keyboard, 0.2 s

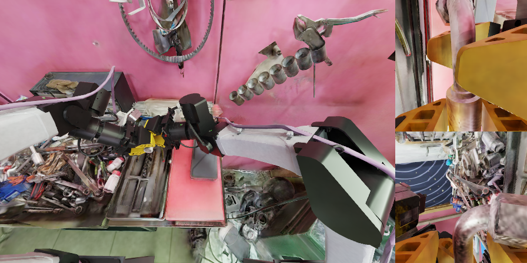R -154 398 295, -95 30 12, 29 95 -6, 42. L -148 395 249, 72 68 11, 68 -73 7, 26. Camera 557, 0 79 61, 100 1 0

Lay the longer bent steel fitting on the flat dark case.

R> x1 L> x26
